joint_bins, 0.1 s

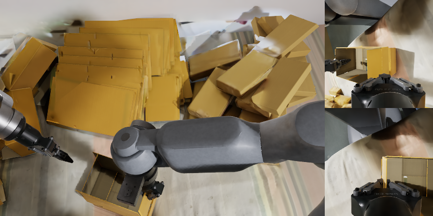R joints 27 91 -81 99 10 -10 -72, 266 84 118, -11 -8 -99, 8 99 -9, 3. L joints 99 51 -1 -108 54 -25 -46, 300 315 185, -6 -58 -81, 9 81 -58, 0. Camera 101 6 995, 46 11 -88, 23 -97 0

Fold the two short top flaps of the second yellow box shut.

128 128 128 128 128 128 128 0 129 130 129 128 127 130 126 0
